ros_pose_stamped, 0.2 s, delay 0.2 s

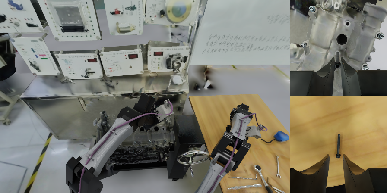R 358 -569 62, -10 -38 -92, -95 32 -3, 23. L 378 -94 242, 40 -53 -75, -91 -32 -25, 10. Camera -50 -34 888, 70 -4 -72, -7 -100 -1
right_pose: {position: {x: 0.3583, y: -0.5691, z: 0.0624}, orientation: {x: 0.569, y: -0.798, z: 0.127, w: 0.152}}
right_gripper: {position: 0.0234}
left_pose: {position: {x: 0.3778, y: -0.0942, z: 0.2418}, orientation: {x: 0.738, y: -0.574, z: 0.343, w: 0.095}}
left_gripper: {position: 0.0099}

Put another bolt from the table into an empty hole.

right_pose: {position: {x: 0.3494, y: -0.5789, z: 0.0373}, orientation: {x: 0.554, y: -0.804, z: 0.114, w: 0.185}}
right_gripper: {position: 0.0243}
left_pose: {position: {x: 0.3826, y: -0.0838, z: 0.2281}, orientation: {x: 0.759, y: -0.557, z: 0.326, w: 0.088}}
left_gripper: {position: 0.0000}
